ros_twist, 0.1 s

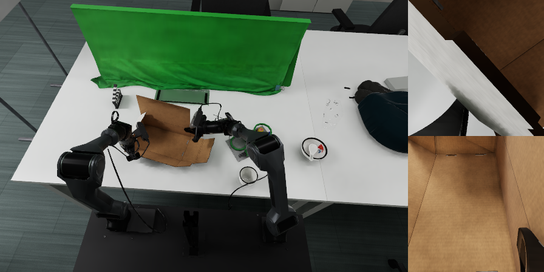R 401 78 64, 19 83 -52, 97 -23 -1, 3. L 293 331 44, 18 17 -97, -82 -52 -24, 100. Camera -167 -20 934, 52 2 -85, 7 -100 2

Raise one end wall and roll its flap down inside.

right_twist: {linear: {x: 0.011, y: -0.009, z: 0.002}, angular: {x: 0.00, y: 0.00, z: 0.00}}
right_gripper: {position: 0.000}
left_twist: {linear: {x: 0.045, y: -0.034, z: 0.051}, angular: {x: -0.27, y: 0.28, z: 0.47}}
left_gripper: {position: 0.100}
